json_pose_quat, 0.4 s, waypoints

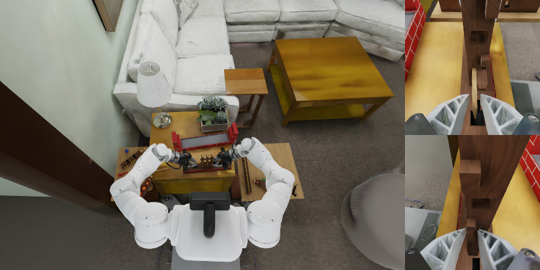R 435 -62 72, -7 70 -71, 100 9 -1, 20. L 436 71 76, 5 -71 -70, -100 -8 1, 14. Camera -98 8 1389, 50 1 -87, 0 -100 -1
{"right": {"position": [0.435, -0.062, 0.072], "rotation": [0.284, -0.623, -0.683, -0.255], "gripper": 0.020}, "left": {"position": [0.436, 0.071, 0.076], "rotation": [0.264, 0.679, -0.625, 0.282], "gripper": 0.014}}

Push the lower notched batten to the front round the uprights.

{"right": {"position": [0.438, -0.085, 0.079], "rotation": [0.284, -0.625, -0.681, -0.256], "gripper": 0.000}, "left": {"position": [0.432, 0.102, 0.078], "rotation": [0.265, 0.680, -0.621, 0.286], "gripper": 0.000}}
